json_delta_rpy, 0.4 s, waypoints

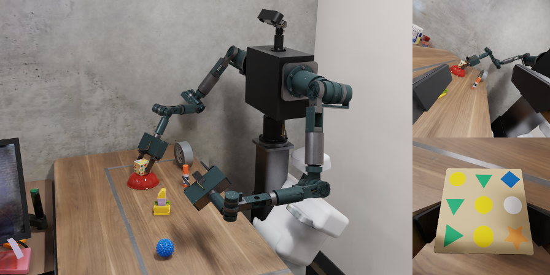R 585 -190 80, 52 19 -83, 34 -94 0, 80. L 480 272 236, 10 -99 14, -82 -1 57, 80. Camera 944 1675 914, -32 -88 -34, -94 34 0

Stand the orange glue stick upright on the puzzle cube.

{"right": {"position": {"x": -2.8, "y": -1.0, "z": 5.0}, "rotation": {"roll": 0.0, "pitch": 0.4, "yaw": 0.1}}, "left": {"position": {"x": 0.1, "y": 0.1, "z": -0.3}, "grip": 0.99}}
